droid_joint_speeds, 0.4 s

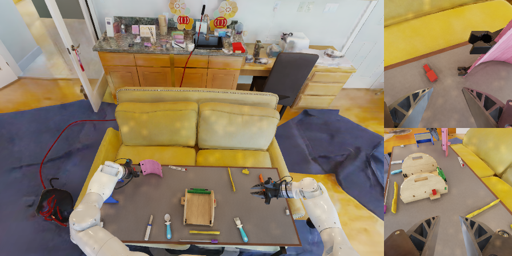R joints -29 -12 19 -78 49 2 70, 439 -295 407, 23 73 -64, 95 -31 -1, 25. L joints 10 -30 16 -57 -79 31 -23, 581 426 279, 49 -17 -85, -30 -95 1, 43. Camera -59 54 1451, 67 1 -74, 5 -100 3

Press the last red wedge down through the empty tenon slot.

[0.00, 0.00, 0.00, 0.00, 0.00, 0.00, 0.00, 0.68, 0.06, -0.16, -0.01, 0.27, -0.04, 0.02, -0.02, 0.47]
